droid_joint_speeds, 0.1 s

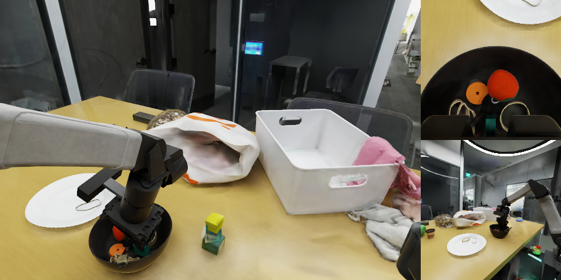R joints -10 116 86 -62 -24 -99, 378 -37 37, 5 41 -91, 100 -3 4, 10. Camera 90 -300 483, 83 32 -46, 37 -93 1

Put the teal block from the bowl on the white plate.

[-0.05, -0.03, 0.29, -0.45, -0.02, -0.08, 1.00]
